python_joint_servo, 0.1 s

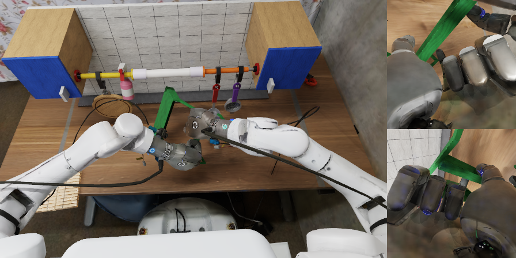R joints -42 -58 -27 -138 -64 29 40, 447 -61 189, 53 -17 -83, -50 -85 -15, 17, tips -42 -152 238, -40 -177 238, -19 -147 138, 2 -149 134, 22 -156 126. L joints 25 48 51 -128 147 -50 42, 414 -30 122, 77 -39 -51, -50 -86 -12, 42, tips -75 142 227, -75 196 228, -35 155 128, -17 158 123, 1 165 116. Camera 19 -17 903, 52 -2 -85, -5 -100 0
right.servo_j([-0.726, -1.016, -0.471, -2.413, -1.120, 0.502, 0.698])
right.gripper.move(0.017)
right.move_thumb(-0.042, -0.152, 0.238)
right.move_index(-0.040, -0.177, 0.238)
right.move_middle(-0.019, -0.147, 0.138)
right.move_ring(0.002, -0.149, 0.134)
right.move_little(0.022, -0.156, 0.126)
left.servo_j([0.435, 0.836, 0.891, -2.242, 2.559, -0.870, 0.740])
left.gripper.move(0.042)
left.move_thumb(-0.075, 0.142, 0.227)
left.move_index(-0.075, 0.196, 0.228)
left.move_middle(-0.035, 0.155, 0.128)
left.move_ring(-0.017, 0.158, 0.123)
left.move_little(0.001, 0.165, 0.116)

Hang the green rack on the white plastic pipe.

right.gripper.move(0.000)
right.move_thumb(-0.042, -0.151, 0.238)
right.move_ring(0.002, -0.150, 0.134)
left.servo_j([0.435, 0.834, 0.891, -2.241, 2.559, -0.870, 0.737])
left.gripper.move(0.039)
